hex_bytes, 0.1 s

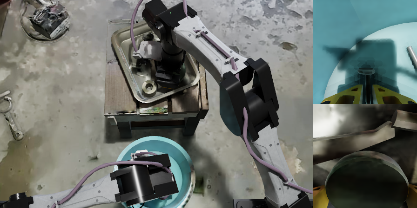R 45 842 389, 2 100 -2, 20 2 98, 80. L -59 1182 131, -15 90 42, 99 10 14, 9. Camera 1201, 0 95 32, 100 0 0

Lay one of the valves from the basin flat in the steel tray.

7F27F37F580A7F77E7955800800800800800800FFF
